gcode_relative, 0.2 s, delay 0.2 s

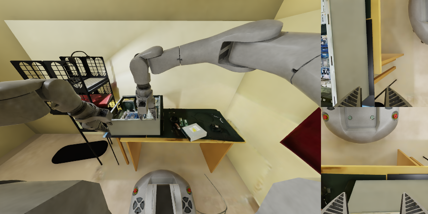R 332 97 292, 19 -1 -98, 1 100 0, 79. L 276 333 271, 44 -2 -90, -90 4 -44, 34. Base. Camera -116 23 676, 84 -1 -55, -1 -100 0

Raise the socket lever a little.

T1 G91 G1 X0.0 Y0.0 Z0.0 A0.0 B0.0 C0.0 S80.5
T2 G91 G1 X0.0 Y0.0 Z0.0 A0.0 B0.0 C0.0 S34.8
M100 (base) 10.0 -1.6 0.2
